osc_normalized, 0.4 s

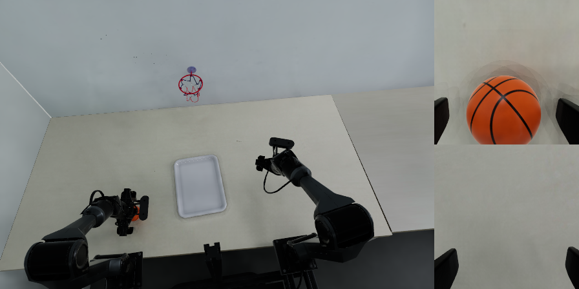R 296 -275 122, 38 -12 -92, -29 -96 0, 99. L 193 285 30, 20 -1 -98, -98 6 -20, 99. Camera -124 -31 976, 54 -3 -84, -8 -100 -2

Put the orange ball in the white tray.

[0.000, 0.000, 0.000, 0.000, 0.000, 0.000, -1.00, 0.000, 0.000, -0.001, 0.000, 0.016, 0.007, -1.00]
